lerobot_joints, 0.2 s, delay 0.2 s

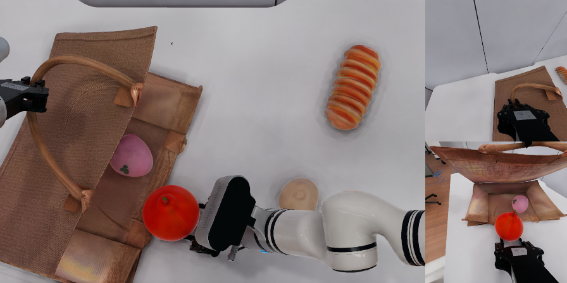R joints 62 106 9 70 -142 18 35, 310 78 28, 21 55 -80, 94 -35 1, 45. L joints -73 -49 20 -91 -138 -7 191, 470 307 193, 58 -15 -80, -26 -97 0, 13. Camera 103 58 1043, 32 0 -95, 0 -100 0
{"right_j1.pos": 62.1, "right_j2.pos": 105.9, "right_j3.pos": 9.1, "right_j4.pos": 70.5, "right_j5.pos": -141.6, "right_j6.pos": 18.5, "right_j7.pos": 34.7, "right_grip.pos": 82, "left_j1.pos": -73.2, "left_j2.pos": -48.7, "left_j3.pos": 19.9, "left_j4.pos": -91.0, "left_j5.pos": -137.6, "left_j6.pos": -7.0, "left_j7.pos": 190.8, "left_grip.pos": 24}

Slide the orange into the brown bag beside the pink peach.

{"right_j1.pos": 68.3, "right_j2.pos": 113.3, "right_j3.pos": 9.5, "right_j4.pos": 60.8, "right_j5.pos": -137.7, "right_j6.pos": 16.2, "right_j7.pos": 34.3, "right_grip.pos": 81, "left_j1.pos": -73.2, "left_j2.pos": -48.7, "left_j3.pos": 19.9, "left_j4.pos": -91.0, "left_j5.pos": -137.6, "left_j6.pos": -7.0, "left_j7.pos": 190.8, "left_grip.pos": 0}
